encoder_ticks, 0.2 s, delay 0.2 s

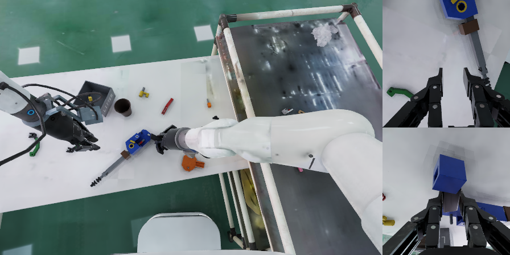R joints 79 -79 -106 72 34 31 116, 342 97 37, 22 46 -86, -90 44 0, 23. L joints -92 40 80 -71 92 72 -41, 300 310 132, -9 -17 -98, -90 -41 15, 29. Camera 138 0 809, 32 -6 -95, -2 -100 5
2945,1151,844,2873,2437,2402,3368,23,1006,2504,2955,1242,3091,2862,1578,29

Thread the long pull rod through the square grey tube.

2940,1146,842,2855,2441,2386,3360,0,1006,2502,2954,1242,3091,2862,1578,30
